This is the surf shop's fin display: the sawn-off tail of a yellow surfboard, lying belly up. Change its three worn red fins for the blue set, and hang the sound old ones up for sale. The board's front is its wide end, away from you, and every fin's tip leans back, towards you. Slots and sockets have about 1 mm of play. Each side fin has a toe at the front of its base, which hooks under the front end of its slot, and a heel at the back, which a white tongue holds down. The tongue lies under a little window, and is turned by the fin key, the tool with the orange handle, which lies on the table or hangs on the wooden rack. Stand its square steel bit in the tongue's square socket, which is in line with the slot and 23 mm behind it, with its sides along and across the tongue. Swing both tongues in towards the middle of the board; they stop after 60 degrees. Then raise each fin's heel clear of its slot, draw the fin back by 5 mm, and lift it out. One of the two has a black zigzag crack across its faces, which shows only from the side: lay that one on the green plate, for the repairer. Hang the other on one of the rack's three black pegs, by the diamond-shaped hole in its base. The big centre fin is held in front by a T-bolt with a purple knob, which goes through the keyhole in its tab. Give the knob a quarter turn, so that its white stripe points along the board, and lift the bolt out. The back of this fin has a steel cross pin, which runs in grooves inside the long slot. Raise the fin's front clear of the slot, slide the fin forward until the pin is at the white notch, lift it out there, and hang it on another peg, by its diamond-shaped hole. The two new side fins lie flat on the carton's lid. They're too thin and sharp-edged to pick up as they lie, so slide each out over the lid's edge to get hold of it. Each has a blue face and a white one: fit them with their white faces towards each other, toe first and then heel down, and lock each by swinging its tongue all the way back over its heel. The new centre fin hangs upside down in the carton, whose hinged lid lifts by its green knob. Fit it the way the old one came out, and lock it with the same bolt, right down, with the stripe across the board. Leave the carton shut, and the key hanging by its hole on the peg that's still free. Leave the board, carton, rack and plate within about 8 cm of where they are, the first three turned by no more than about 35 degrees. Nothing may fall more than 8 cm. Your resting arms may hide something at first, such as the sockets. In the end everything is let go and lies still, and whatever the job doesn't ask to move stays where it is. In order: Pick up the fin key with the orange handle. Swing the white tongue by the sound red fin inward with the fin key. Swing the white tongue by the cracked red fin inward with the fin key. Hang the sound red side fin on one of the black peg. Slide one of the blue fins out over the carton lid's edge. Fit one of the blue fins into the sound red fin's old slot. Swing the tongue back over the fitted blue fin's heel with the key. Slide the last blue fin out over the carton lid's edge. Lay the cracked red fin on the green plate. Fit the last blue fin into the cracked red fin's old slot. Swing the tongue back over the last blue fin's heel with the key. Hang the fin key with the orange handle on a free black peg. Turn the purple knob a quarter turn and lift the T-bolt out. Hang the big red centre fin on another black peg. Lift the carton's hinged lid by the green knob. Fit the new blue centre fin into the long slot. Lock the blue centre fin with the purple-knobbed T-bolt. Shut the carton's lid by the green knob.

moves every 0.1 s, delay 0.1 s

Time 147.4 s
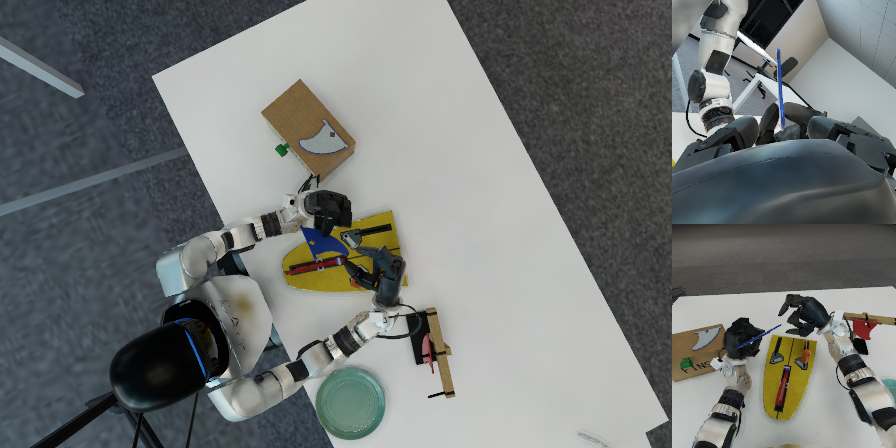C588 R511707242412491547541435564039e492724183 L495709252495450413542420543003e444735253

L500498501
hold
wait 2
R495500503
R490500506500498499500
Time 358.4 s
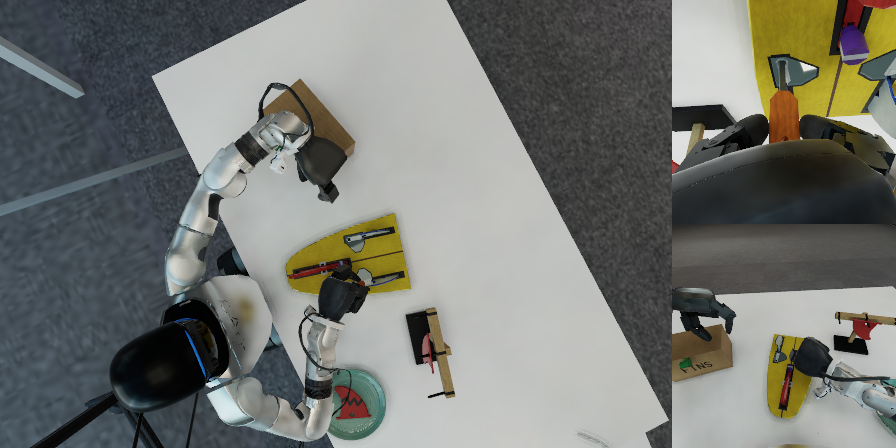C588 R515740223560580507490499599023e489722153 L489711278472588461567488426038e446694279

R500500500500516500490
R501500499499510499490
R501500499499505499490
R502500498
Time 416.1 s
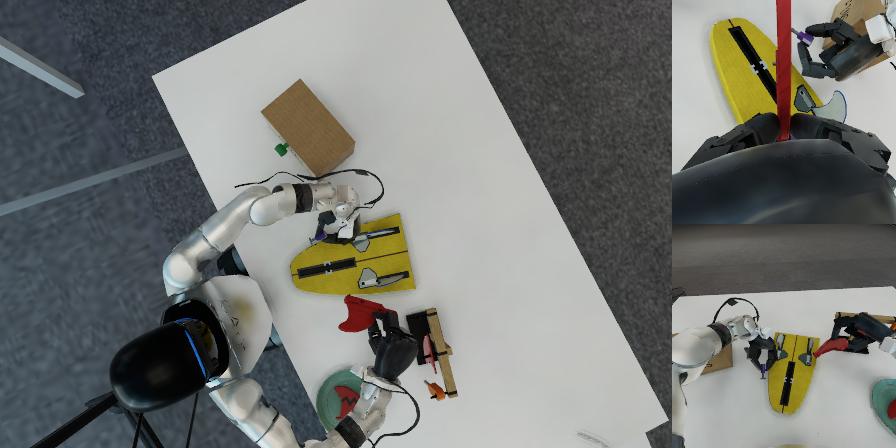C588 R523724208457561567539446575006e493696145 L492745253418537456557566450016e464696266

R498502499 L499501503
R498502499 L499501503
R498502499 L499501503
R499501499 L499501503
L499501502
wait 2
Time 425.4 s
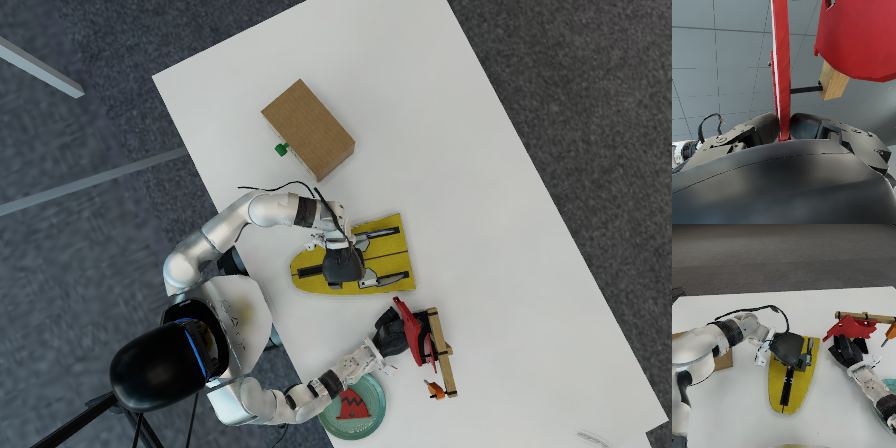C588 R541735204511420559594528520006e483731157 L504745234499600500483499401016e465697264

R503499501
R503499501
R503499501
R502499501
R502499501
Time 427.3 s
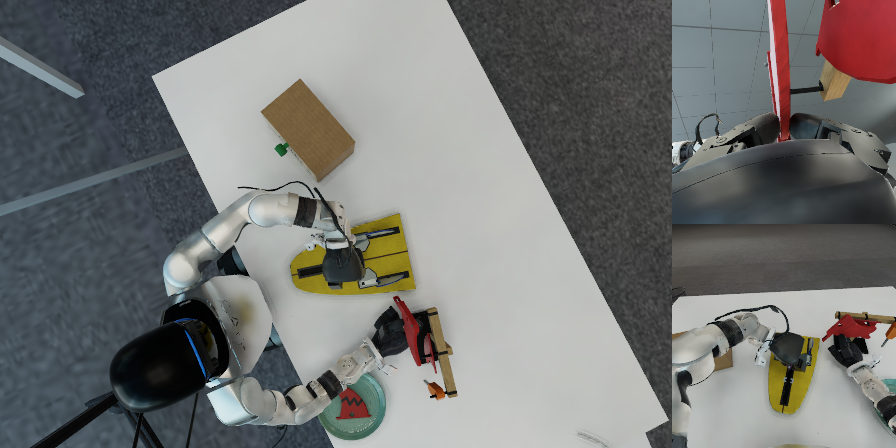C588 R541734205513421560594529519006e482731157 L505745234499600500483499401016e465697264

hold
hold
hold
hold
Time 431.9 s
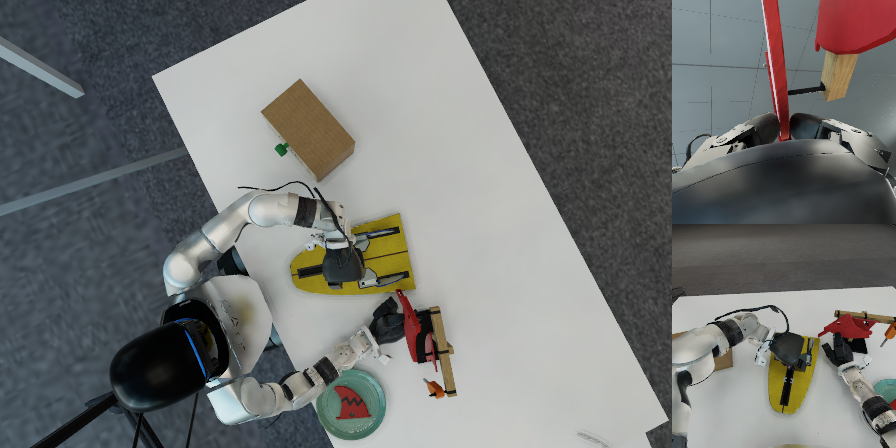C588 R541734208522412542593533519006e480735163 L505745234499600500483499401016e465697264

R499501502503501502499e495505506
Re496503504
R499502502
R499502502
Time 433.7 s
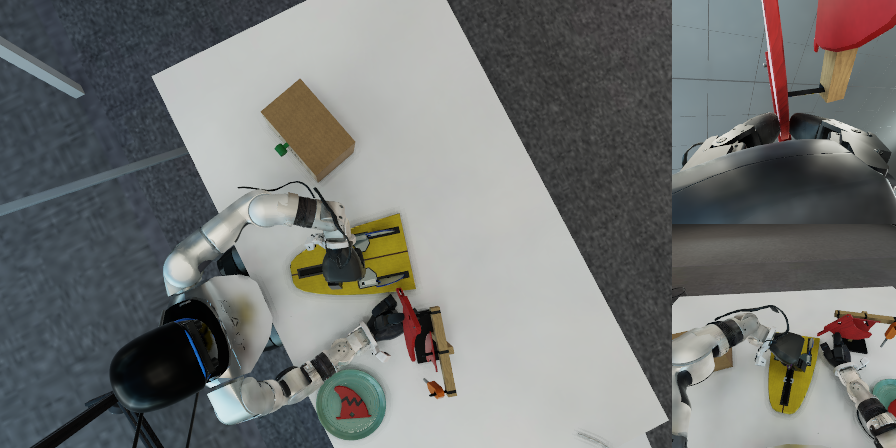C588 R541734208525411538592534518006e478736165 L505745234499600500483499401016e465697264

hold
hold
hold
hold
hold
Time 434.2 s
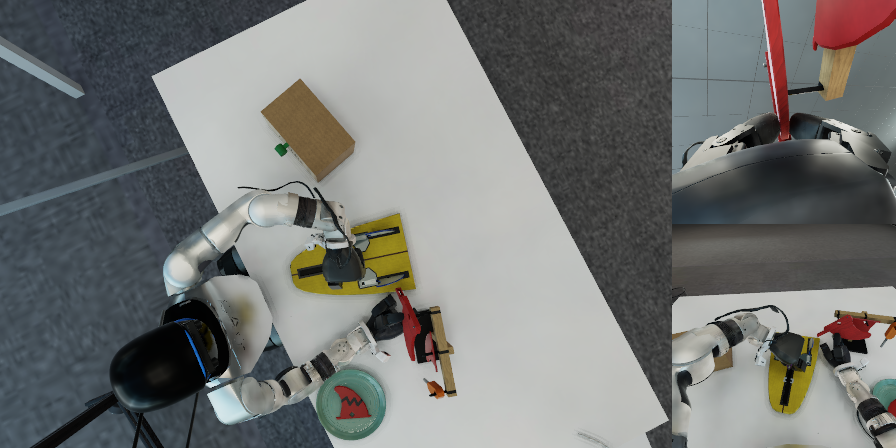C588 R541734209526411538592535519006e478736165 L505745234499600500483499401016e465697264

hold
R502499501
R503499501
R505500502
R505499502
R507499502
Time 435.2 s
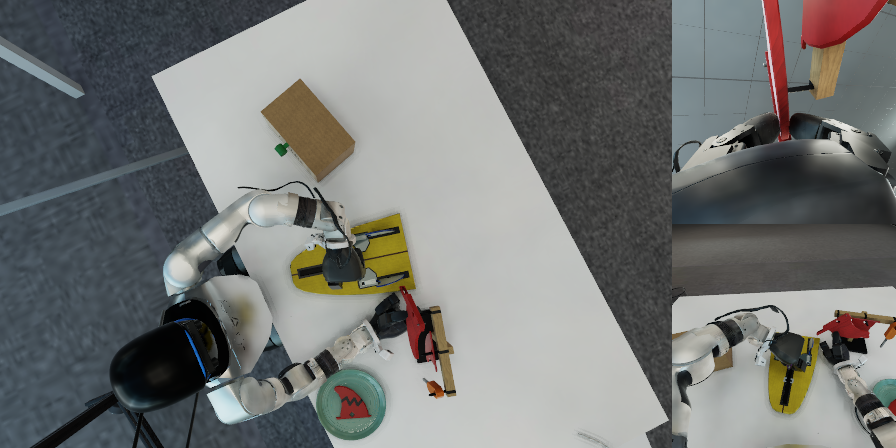C588 R543735210527412538592535517006e480735167 L505745234499600500483499401016e465697264

R504498499
R503498499
R502498499
R502498499
R502498499
R502498499
R502498499
R502498499
R502498499
R502498499
R502498499
R502498499
R504498500500502501499
R506498501500504502499
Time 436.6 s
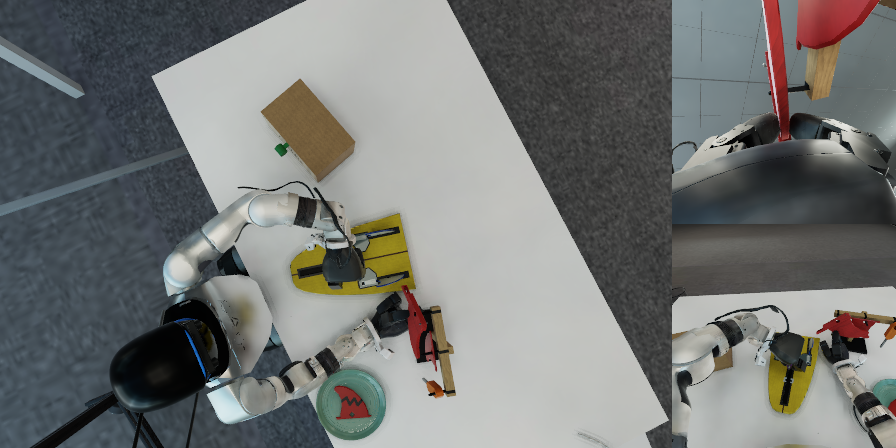C588 R544735210528412538592536516006e481735169 L505745234499600500483499401016e465697264

R508498501500505502499
R508499502500505502499
R506499501
R503499500
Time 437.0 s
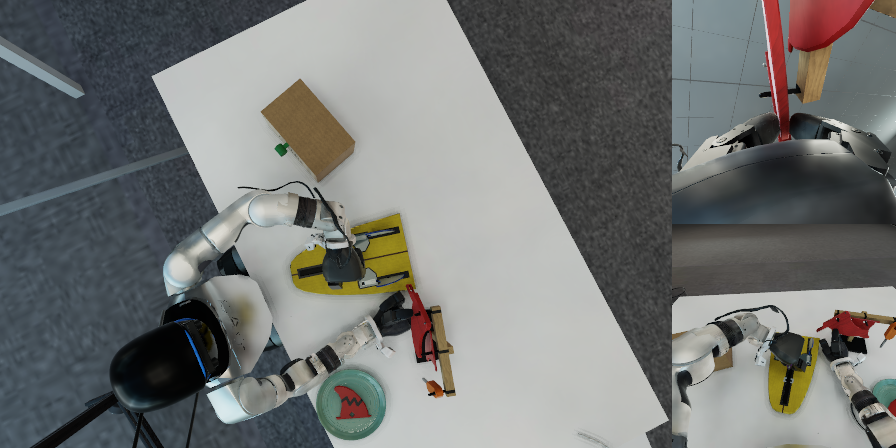C588 R546735210532413537592538511006e481735170 L505745234499600500483499401016e465697264

hold
hold
R500498500
R500498500
R500498500
hold
R500498500
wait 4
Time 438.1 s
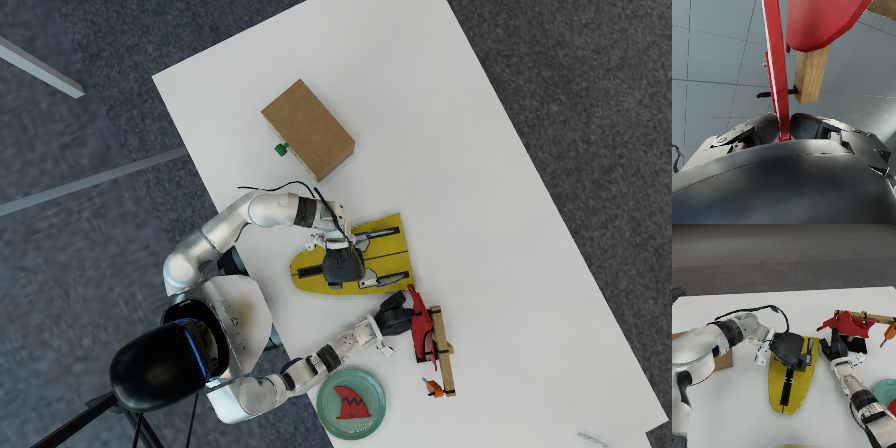C588 R547735210533413537592539510006e481735170 L505745234499600500483499401016e465697264

R500500500500500500529
R500500500500500500529
R501500500500500500521
R501500500500500500514
R500501500500500500510
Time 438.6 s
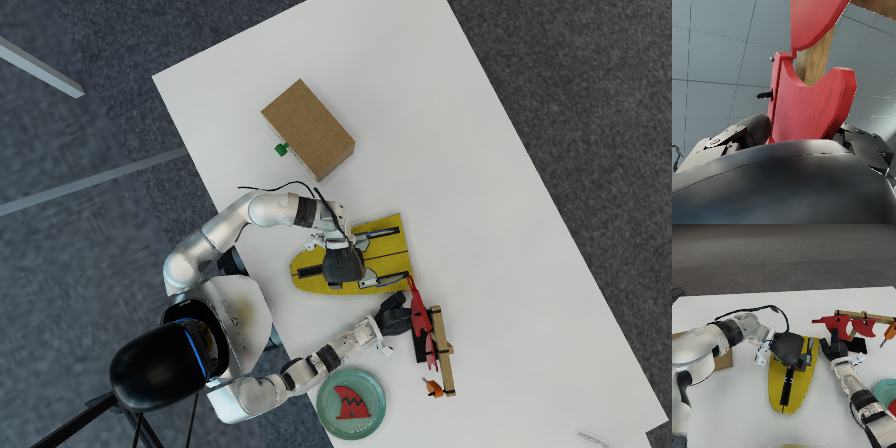C588 R547735211533413536592539510018e481735170 L505745234499600500483499401016e465697264

R500502499500500500508
R500502499500500500507
R500502500500500501506
R500502500500500501505
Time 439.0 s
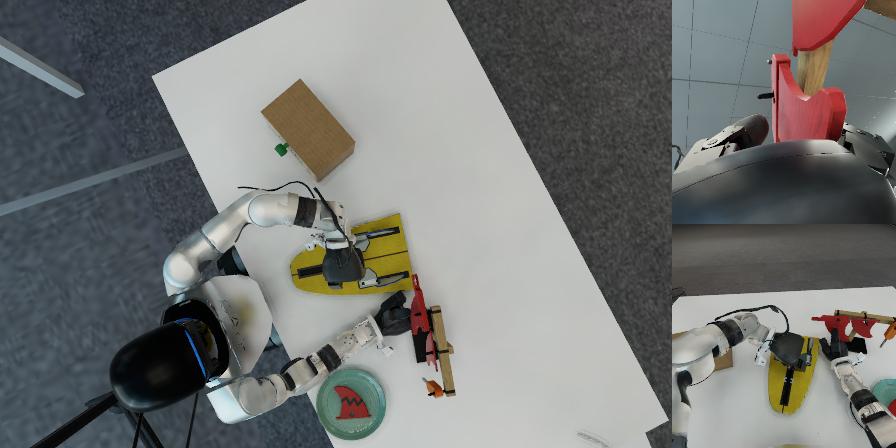C588 R547734211532412536592538510023e481735170 L505745234499600500483499401016e465697264

R500502500500500501505
R500502500500500501505
R500502500500500501505
R500502500500500501505
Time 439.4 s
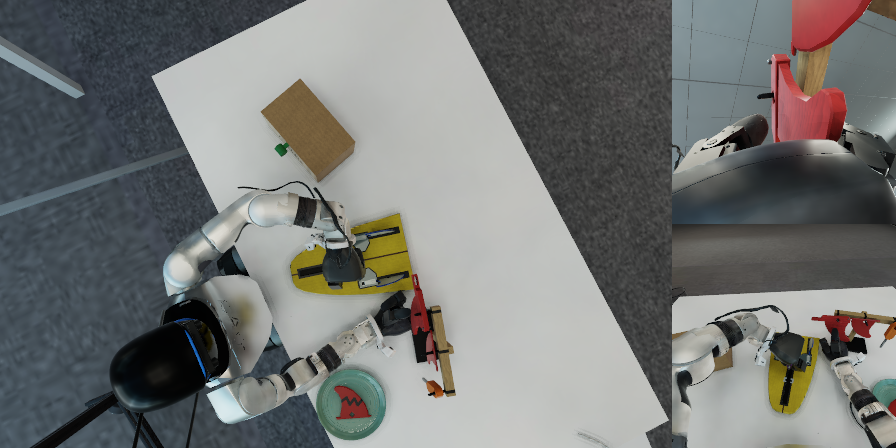C588 R547735211532413536592538510024e481735170 L505745234499600500483499401016e465697264

R500501500500500501505
hold
hold
hold
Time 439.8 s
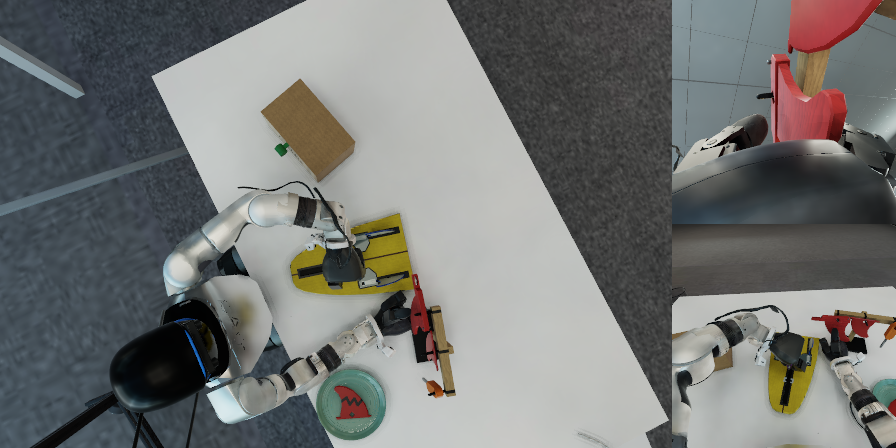C588 R547735211532413536592538510024e481735170 L505745234499600500483499401016e466697264

hold
R500502500500500500511 L501504500
R500502499500500500511 L501508500
R500502499500500500517 L500510501
R500501500500500500514 L500510502
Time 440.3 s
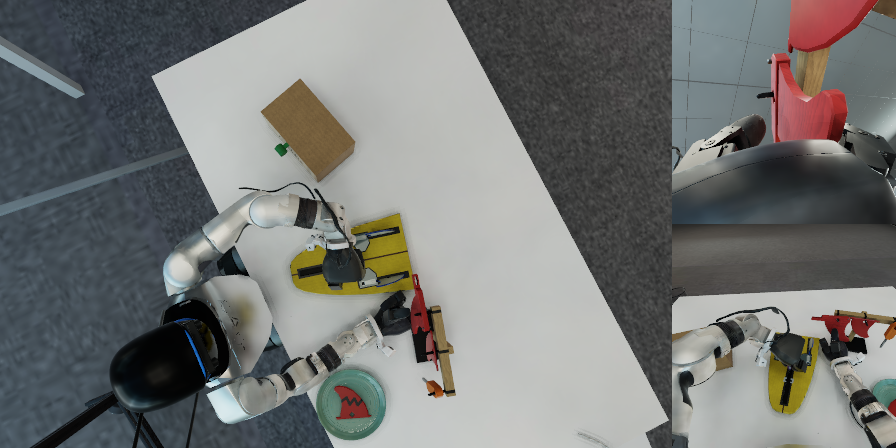C588 R547735211532413536592538510029e481735170 L505747234499600499483499402016e466697263

R499502501498499505512 L500509501
R497504503496497510509 L500509501
R494504505494496513508 L500508501
R493505507493495515507 L500508501
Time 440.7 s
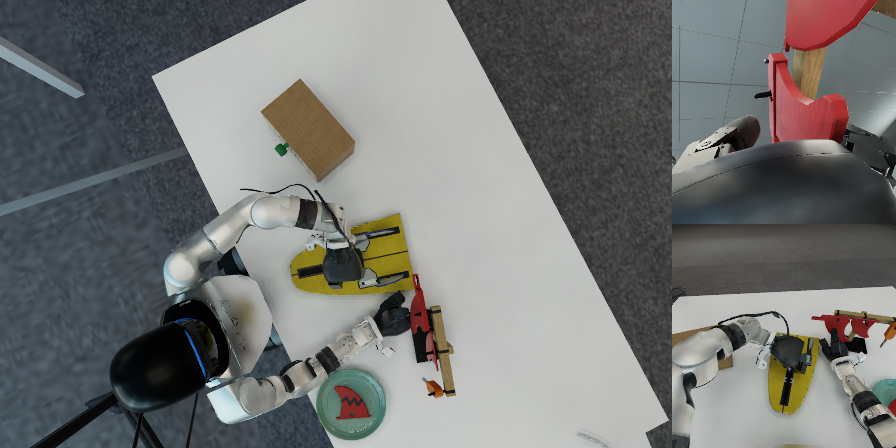C588 R547735211538416539589545510037e480735168 L505749234499600499483499401016e466699263

R493506507493495515506 L500509500
R493506506494495516505e491504493 L499510501
R493507506494495516505e491504495 L499510501
R493506504494496515505 L500510501
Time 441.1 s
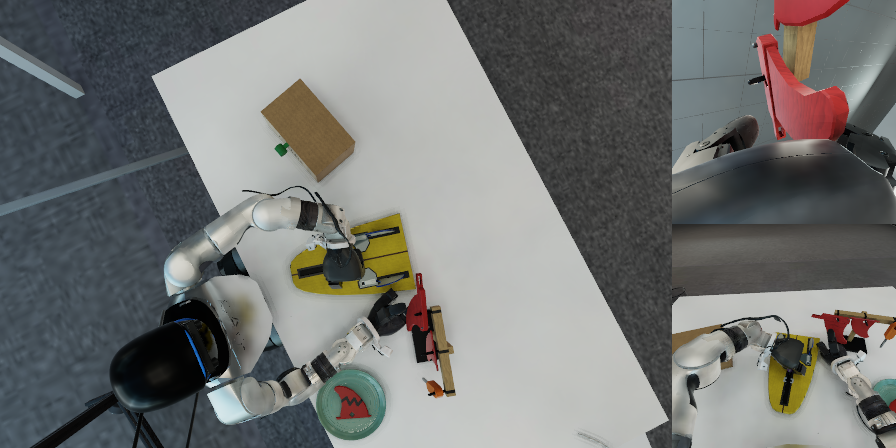C588 R544736214550427547578561512039e478736164 L505752234499600499483498401016e466700262

R494505502492496514505 L500507500
R494507502493497515505 L500504501
R494507502494497516505 L499502501
R494507502494497516505e495503504 L499502501
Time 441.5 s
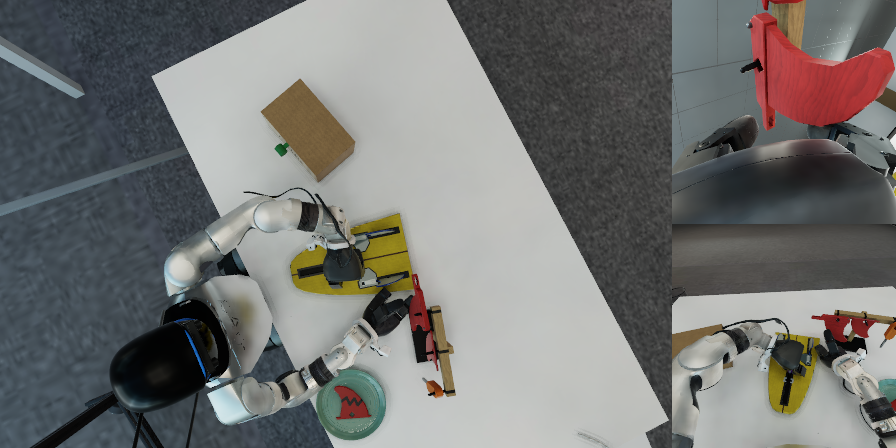C588 R542737216558441556567574509039e477736163 L505753234499600499483498401016e466701261

R486501497498501511505e484509505 L499502501
R480495491503505506505 L499502502
R476490487504508501505 L499502501
R476486488506509500505 L499502501
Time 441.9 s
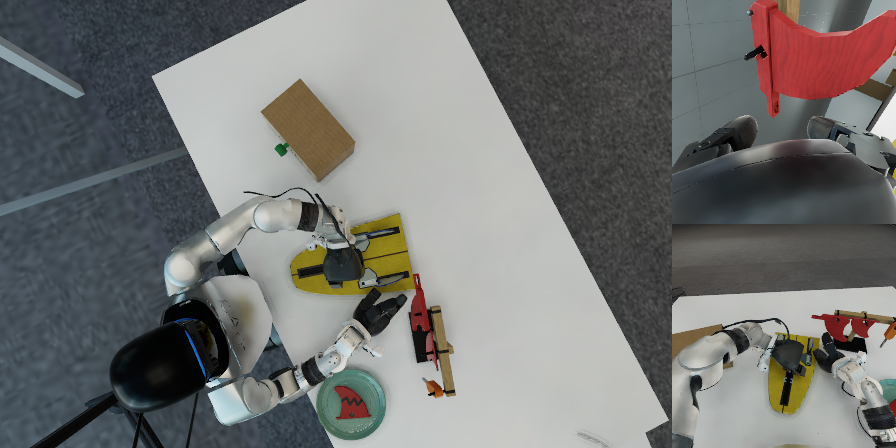C588 R537737215565449555557582509040e472739164 L505753234499600499483499401016e466701261

R475486489506510500500e466510507 L499502502
R474486489506510500500e465509509 L499502502
R480477490503507500500 L499501501
R485468491500503499500 L499502501
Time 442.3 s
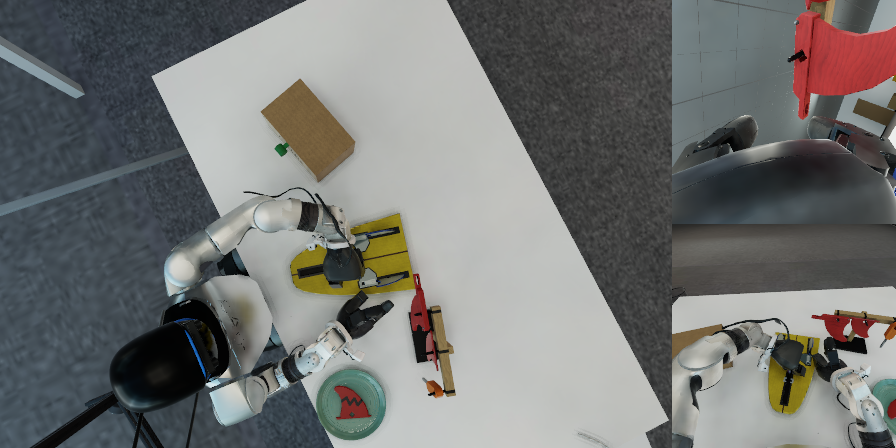C588 R528732212571445544557582509040e462742165 L505753234499600499483499401016e466701261

R488467493498500497500 L499502501
R489470493498499496500
R494478493494498490500
R497484493492498484500
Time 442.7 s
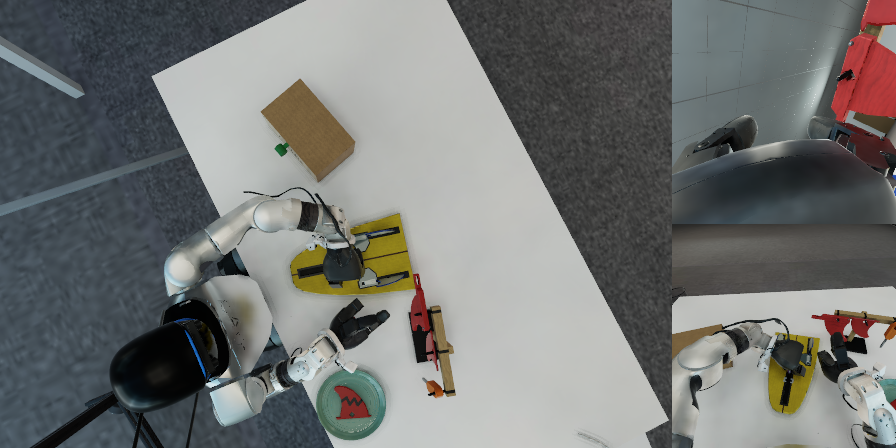C588 R525721209569443544562579506041e461742164 L505753234499600499483499401016e466701262

R500489493489498481496
R501490492489498480500
R501493491488498481500
R502494490488499481500
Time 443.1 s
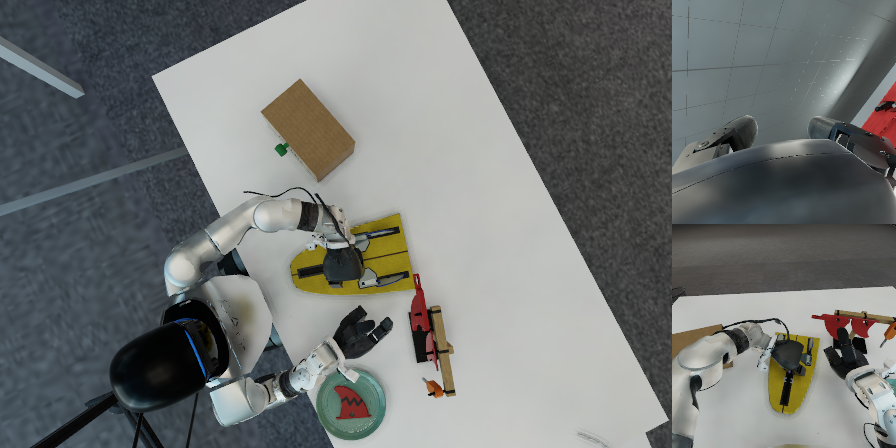C588 R525714207552433553578562502041e463740159 L505754234499600499483499401016e466701262

R502500492491500489500
R502501492492501490500
R502501493493500490500
R502500492492500489500
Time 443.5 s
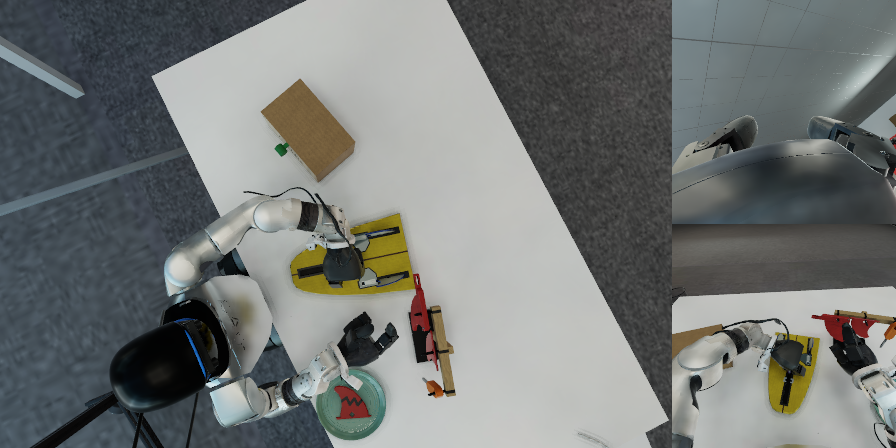C588 R525711205538429559588547499041e465739155 L505754234499600499483499401016e466701262

R503500492492501490500
R503500492492501490500
R503501491492501490500
R503501492493501492500
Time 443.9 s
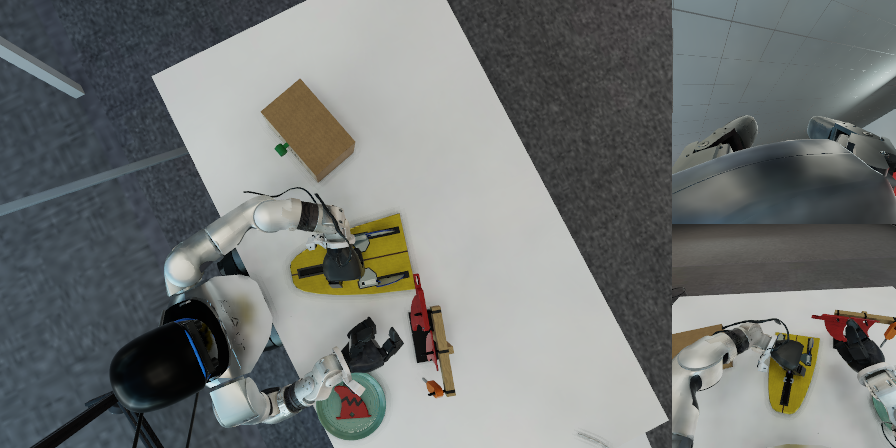C588 R525709203527429565594533497041e466737152 L505754234499600499483499401016e466701262

R503503494495501496500
R502505495497502499500
R502506496498502501500
R502506496
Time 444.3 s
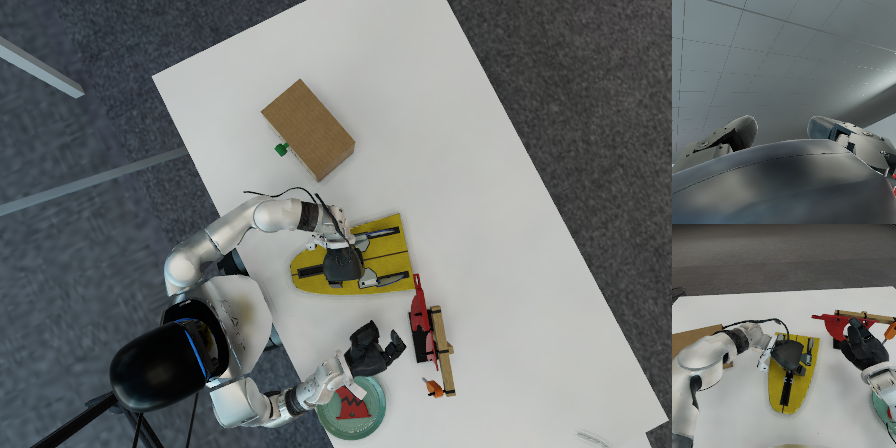C588 R525708202522430568596527497041e466736151 L505754234499600499483499401016e466701262

R502506496
R502506496
R502506496
R502504497
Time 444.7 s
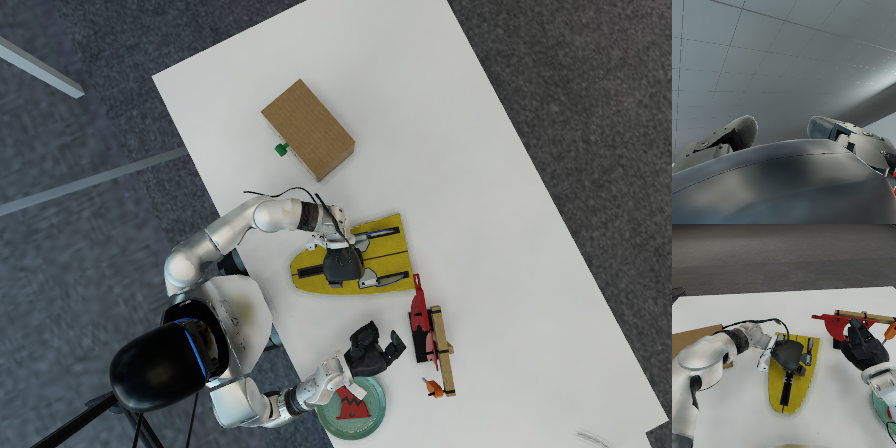C588 R525708202523430568596528496041e466736151 L505754234500600499483499401016e466701262

R502503498
R501502499
hold
hold
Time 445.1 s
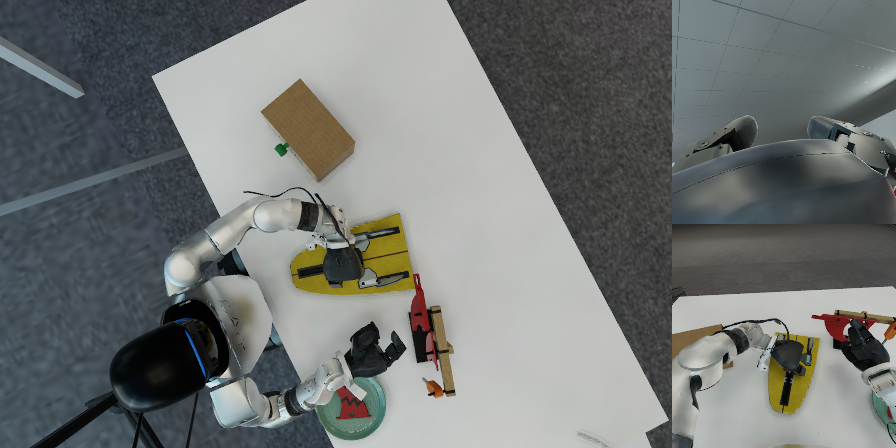C588 R526709202524431568596528495041e466736150 L505754234500600499483499401016e466701262

hold
L500500500500500500522
L500500500500500500522
L500500500500500500517
L502496498498500499511
L502496498498500499509
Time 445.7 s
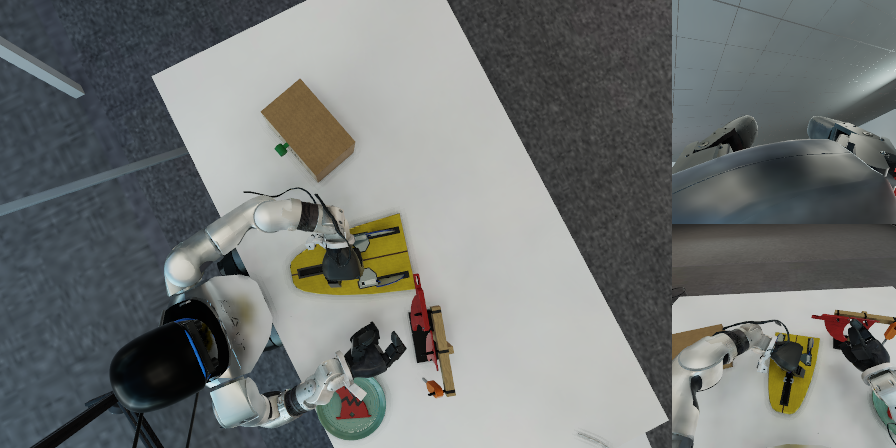C588 R526709202524431568596529495041e466736150 L504755235498600501483501402024e466702262

L502496498498500499507
L502497499499500499506
L502497499499500499505
L502497499499500499505
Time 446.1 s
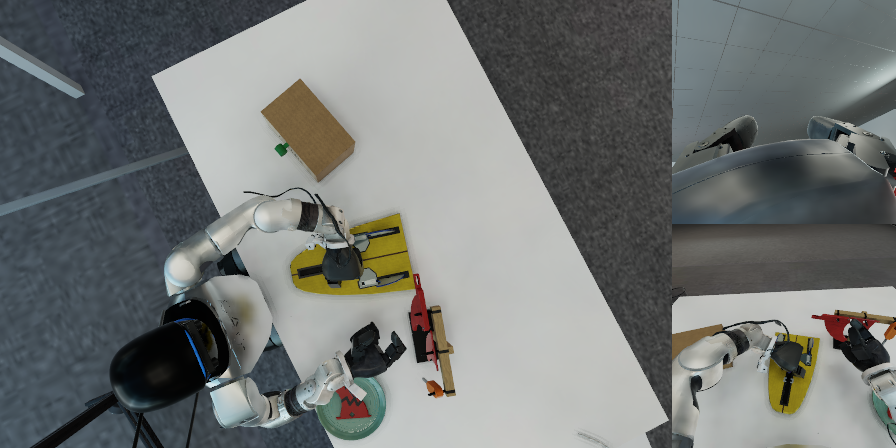C588 R526709201524431568596529495040e466736150 L504755234498600500483500402027e466701262

L502497498499500499505
L502497499499500499505
L502497499499500499505
L502497499499500499505
L502497499499500499505
L502497499499500499505
L502484499499500499505
L502471499499500499505
L501467501498497498505
L499471503497495498505
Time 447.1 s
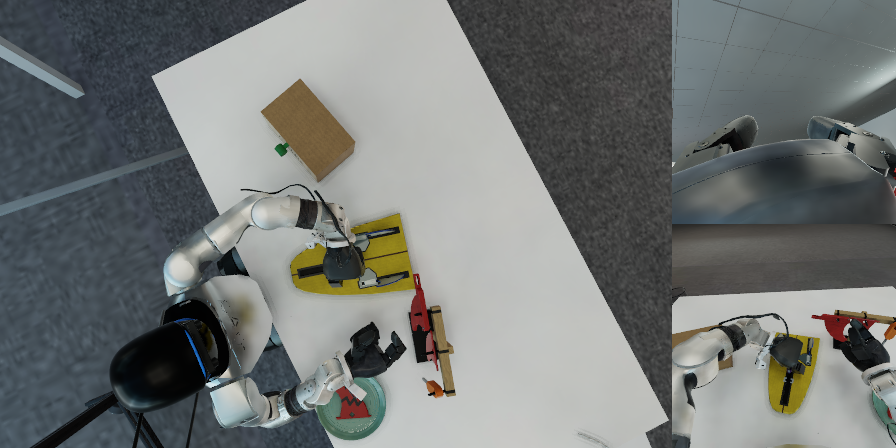C588 R526709201524431568596529495040e466736150 L505749235500600501483501401028e465699264

L498480511495489495505
L499486516493485491505
L499491518492482489506
L499492517492482488506
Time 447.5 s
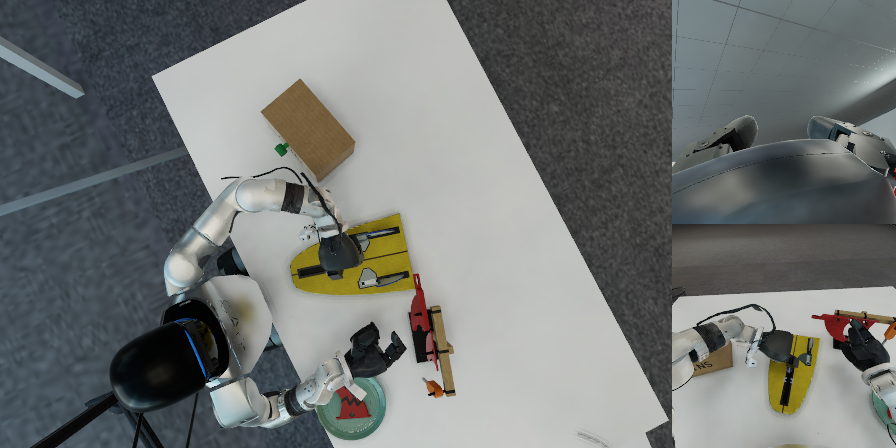C588 R526709201524431568596529495040e466736150 L503744242506600498498498400028e458696272

L499491517492481488506
L499490518492481487506
L498490518493481487506
L498489518493481487506
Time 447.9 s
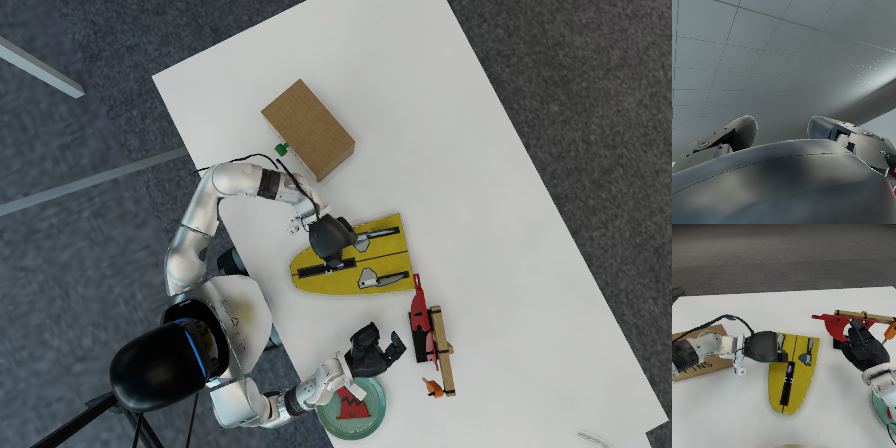C588 R526709201524431568596529495040e466736150 L501743249519598494520490403030e446698279

L497489518493481488506
L497489519493481488506
L496490519493481487506
L495490520493481487506
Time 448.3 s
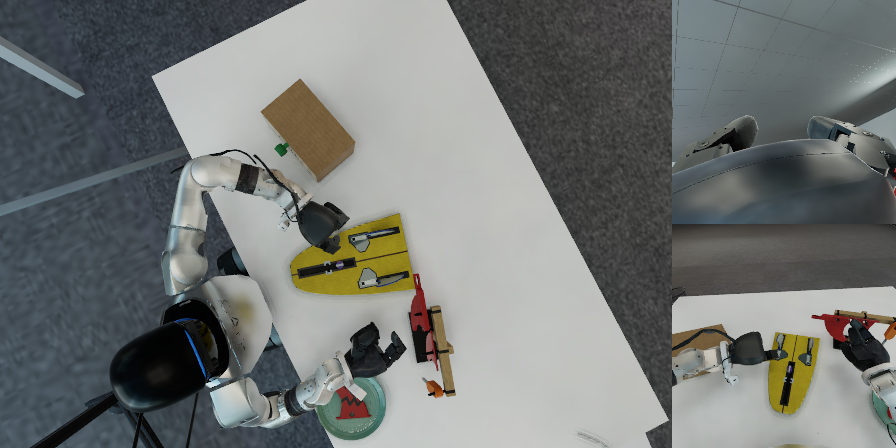C588 R526709201524431568596529495040e466736150 L499741257533594493540480411031e435699282

L495489520493480487506
L494489520494480487506
L493489520494480487506
L492490521494480487506
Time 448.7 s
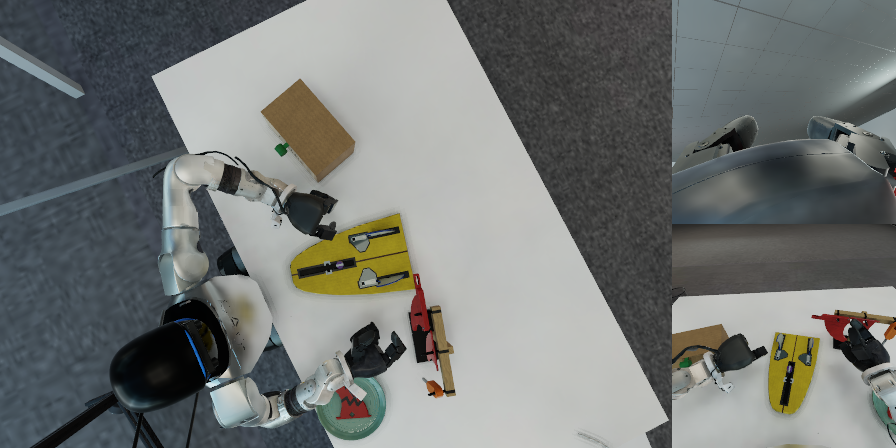C588 R526709201524431568596529495040e466736150 L496740264546589496556468424033e426700283

L491490521494480487506
L490491521494480487506
L489491521495480488507
L488491521495480488506
